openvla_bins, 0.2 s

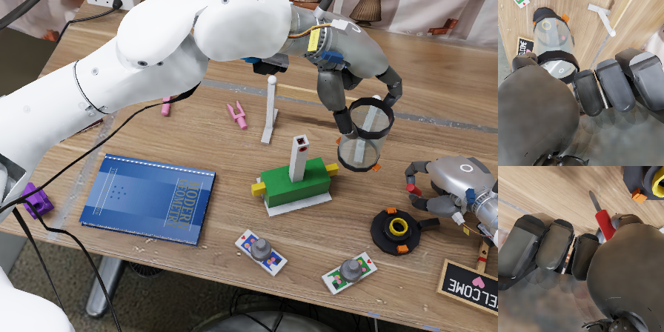R 311 46 944, -26 29 92, -11 94 -33, 14, tips -39 -153 232, -38 -173 231, -11 -138 135, 9 -142 131, 21 -151 119. L 156 -70 686, 11 63 77, 67 -62 42, 61, tips -61 138 231, -63 214 230, -18 148 133, 0 151 127, 13 162 117. Camera 903, 0 -52 -86

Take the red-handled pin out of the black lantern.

131 122 137 127 145 105 0 128 128 128 128 128 128 128 128 128 128 128 128 128 128 128 128 128 128 128 128 128 49 128 128 128 128 128 128 128 128 128 128 128 128 128 128 128
